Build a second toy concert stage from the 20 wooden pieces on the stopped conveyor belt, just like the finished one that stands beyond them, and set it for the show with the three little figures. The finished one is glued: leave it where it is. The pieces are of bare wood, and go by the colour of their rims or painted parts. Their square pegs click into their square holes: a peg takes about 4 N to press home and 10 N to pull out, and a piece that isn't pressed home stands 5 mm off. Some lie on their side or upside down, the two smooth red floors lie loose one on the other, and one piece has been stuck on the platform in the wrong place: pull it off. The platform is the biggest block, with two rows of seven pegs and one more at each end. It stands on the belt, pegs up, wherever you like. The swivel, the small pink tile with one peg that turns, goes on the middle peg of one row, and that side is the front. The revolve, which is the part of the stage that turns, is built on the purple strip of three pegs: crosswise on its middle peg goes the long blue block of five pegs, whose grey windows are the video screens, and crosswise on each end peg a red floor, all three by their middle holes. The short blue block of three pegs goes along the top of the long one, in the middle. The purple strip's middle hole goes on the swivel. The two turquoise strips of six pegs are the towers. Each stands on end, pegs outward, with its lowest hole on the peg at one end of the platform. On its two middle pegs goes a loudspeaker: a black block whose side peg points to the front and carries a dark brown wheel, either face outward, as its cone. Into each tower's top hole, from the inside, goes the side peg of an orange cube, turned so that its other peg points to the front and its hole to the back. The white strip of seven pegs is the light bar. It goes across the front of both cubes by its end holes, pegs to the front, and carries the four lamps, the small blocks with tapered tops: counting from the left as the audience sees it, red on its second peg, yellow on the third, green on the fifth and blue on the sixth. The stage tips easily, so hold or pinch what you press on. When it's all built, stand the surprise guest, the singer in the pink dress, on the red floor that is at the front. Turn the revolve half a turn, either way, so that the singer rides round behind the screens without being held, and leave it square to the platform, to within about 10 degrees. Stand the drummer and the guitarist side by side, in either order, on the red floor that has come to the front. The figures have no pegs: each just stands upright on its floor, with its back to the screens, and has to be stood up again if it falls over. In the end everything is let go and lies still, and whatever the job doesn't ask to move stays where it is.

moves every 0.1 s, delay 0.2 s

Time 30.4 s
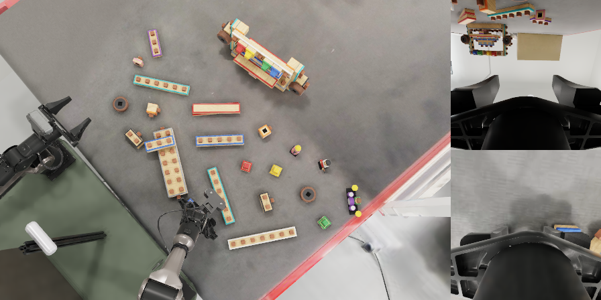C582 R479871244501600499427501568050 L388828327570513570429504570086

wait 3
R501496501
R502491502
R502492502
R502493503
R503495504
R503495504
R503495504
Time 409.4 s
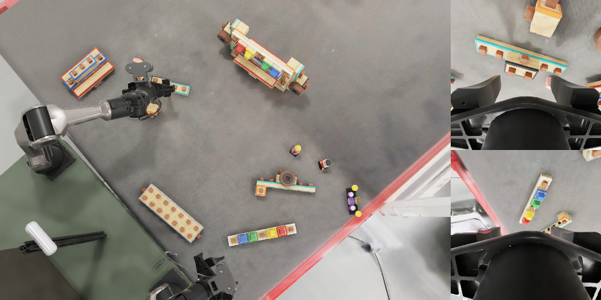C582 R501821208549582529451499587071 L440852353507584553401510498081

L503494504511513507500
L501494505508509505500
L499494506506506504500
L498495506506505504500
L498495506506505504500
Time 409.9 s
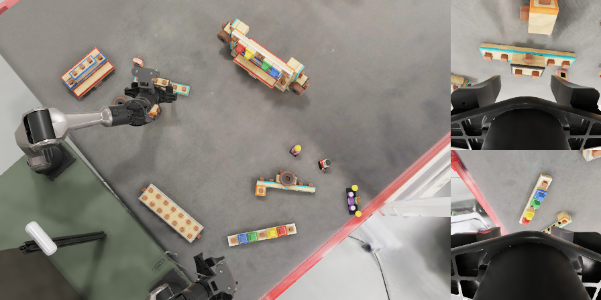C582 R501821208549582529451499587071 L442852353511580558401506511081

L498495506506505504500
L498496505505504503500
L499497503503503502500
L499498502
hold
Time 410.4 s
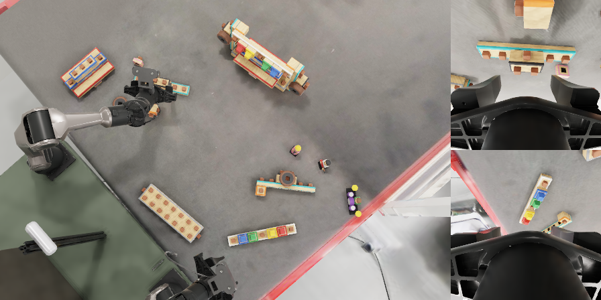C582 R501821208549582529451499587071 L442851354511578562401502516081

hold
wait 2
L501509504501501501500
L501516507502503502500
L501517506502503502500
L501519506
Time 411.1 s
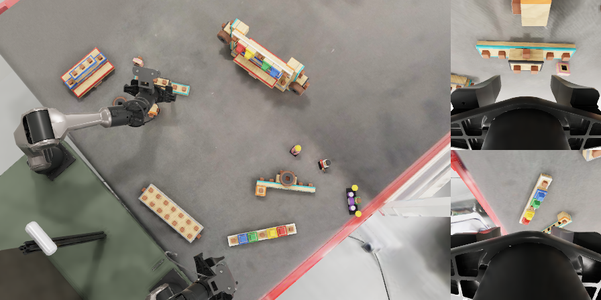C582 R501821208549582529451499587071 L442851355513577563402501519081

L500518507
L499518507
L499516507
L498513505
L498512505
